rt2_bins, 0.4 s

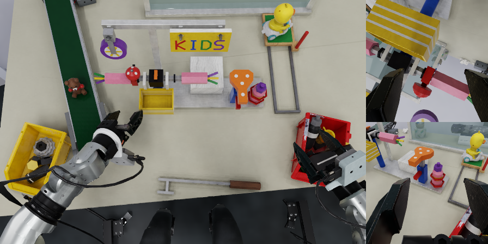R 276 -257 199, 88 44 -16, 44 -90 0, 59. L 360 140 146, 78 -34 -52, 12 90 -41, 61. Camera 138 14 821, 28 0 -96, -2 -100 0

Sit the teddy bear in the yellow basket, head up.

0 128 128 128 128 128 128 70 149 181 125 177 139 159 68
